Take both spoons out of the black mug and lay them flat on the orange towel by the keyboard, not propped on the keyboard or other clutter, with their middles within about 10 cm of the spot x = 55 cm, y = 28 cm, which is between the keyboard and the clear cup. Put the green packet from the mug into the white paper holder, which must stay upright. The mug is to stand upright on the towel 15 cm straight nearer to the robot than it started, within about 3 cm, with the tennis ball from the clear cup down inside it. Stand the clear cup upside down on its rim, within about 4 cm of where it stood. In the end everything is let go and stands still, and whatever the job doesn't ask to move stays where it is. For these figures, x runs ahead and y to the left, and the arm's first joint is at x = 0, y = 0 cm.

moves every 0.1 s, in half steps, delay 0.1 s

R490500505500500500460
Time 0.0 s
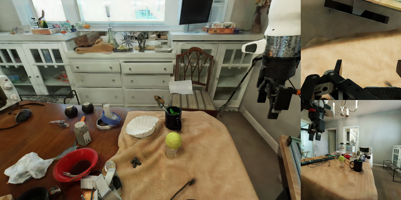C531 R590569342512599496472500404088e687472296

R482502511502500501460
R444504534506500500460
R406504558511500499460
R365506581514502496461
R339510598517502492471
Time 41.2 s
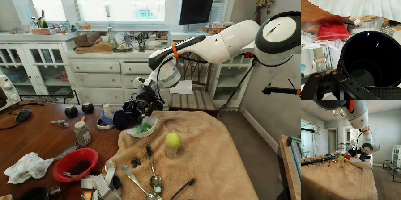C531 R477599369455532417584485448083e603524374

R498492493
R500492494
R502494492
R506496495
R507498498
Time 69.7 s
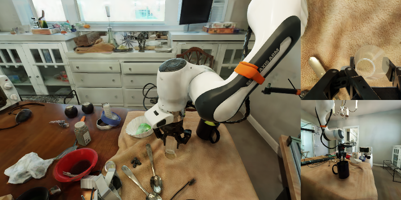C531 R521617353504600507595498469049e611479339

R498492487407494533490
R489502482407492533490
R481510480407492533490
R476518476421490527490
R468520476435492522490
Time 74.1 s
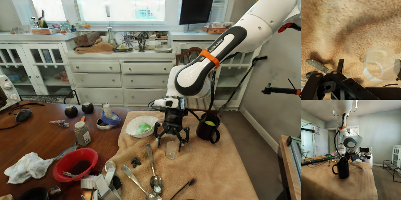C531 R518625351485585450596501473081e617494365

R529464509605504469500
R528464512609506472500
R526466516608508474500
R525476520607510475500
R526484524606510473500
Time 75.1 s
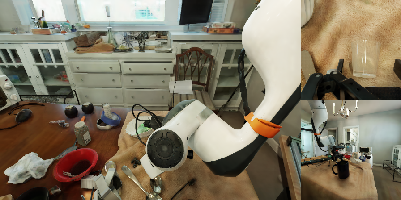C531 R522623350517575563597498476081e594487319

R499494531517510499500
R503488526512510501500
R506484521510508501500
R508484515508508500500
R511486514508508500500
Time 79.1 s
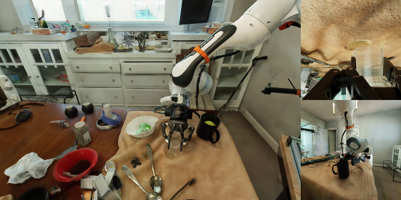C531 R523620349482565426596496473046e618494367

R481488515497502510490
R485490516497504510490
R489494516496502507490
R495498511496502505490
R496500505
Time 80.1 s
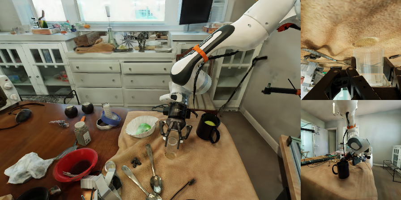C531 R521618350478563425596500472046e618496369

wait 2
R502502501
hold
R502508501
R502516501
R502522501
R502526501
R501526502
R499524504
R498520508
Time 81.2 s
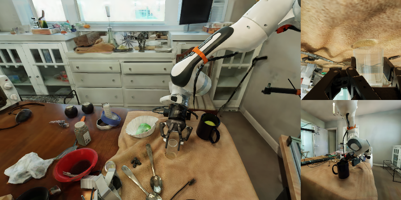C531 R522620350478562424596499472046e618497369

R496516507
R495514509
R498514508
R498514508
R498514506
R497514503
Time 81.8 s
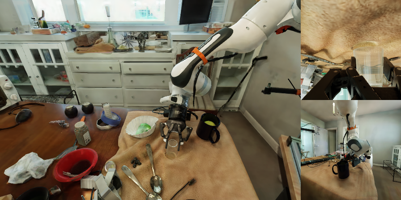C531 R522621350478562425596499471046e618498370

R498510501
R498506501
hold
hold
R500498500500500500536
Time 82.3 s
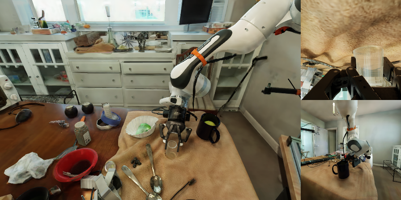C531 R521622350478563425596500472046e617498370

R502498501500500500536
R502498499500500500536
R502498499500500500528
R501494502500500500519
R503490505500500500509
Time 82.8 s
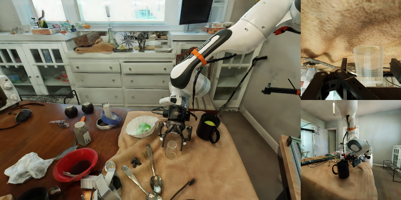C531 R521622351478563426596500472081e617498370

R507470519
R512452531
R519426541
R528402548
R530380546
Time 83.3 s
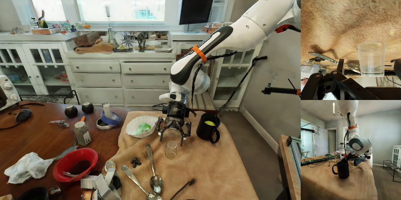C531 R520617356477563426596502472081e619495369

R530366540
R527386523
R522410509497500495500
R518442495495500494500
R516466488493502496500
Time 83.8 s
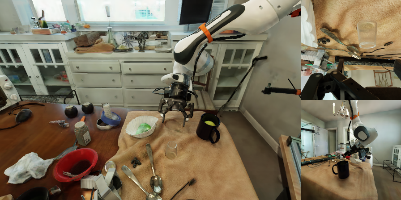C531 R523601363477565427596503473081e623488365

R515478486493502496500
R514482487493502496500
R514482487493502496500
R514482487493502496500
R512484489494502498500
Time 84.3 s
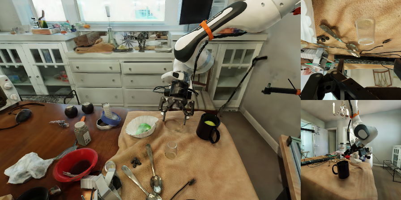C531 R523599363479564426596501473081e624487364

R509486492
R506492493
R503496497
hold
hold
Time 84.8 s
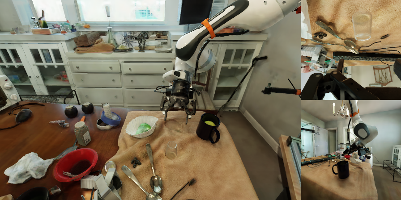C531 R524597362478563425596500472081e625486363

hold
hold
hold
hold
hold
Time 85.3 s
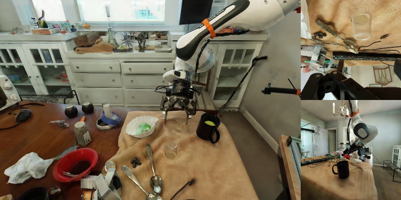C531 R525597362478563426596500472081e625486363

hold
hold
hold
hold
hold
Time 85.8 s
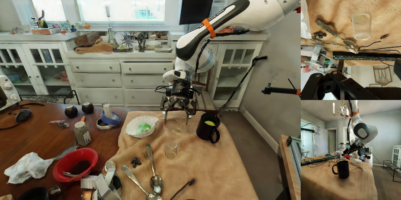C531 R525597362478563426596500472081e625486363

hold
hold
hold
hold
hold
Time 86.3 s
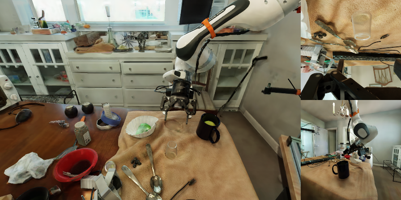C531 R525597362478563426596500472081e625486363

done
